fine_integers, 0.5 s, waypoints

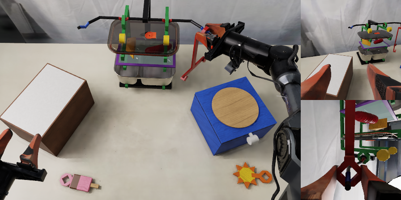R 533 -177 291, 66 72 -24, -74 68 1, 38. L 192 255 321, 97 -18 -17, -19 -98 -3, 58. Camera -20 -20 849, 50 0 -86, 1 -100 0
53266,-17656,29116,-7400,16967,5912,3776,19238,25453,32056,23151,-2510,19510,5831

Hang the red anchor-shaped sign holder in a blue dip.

53419,-17754,29227,-7389,16953,5726,6032,19236,25453,32058,23140,-2493,19531,5964
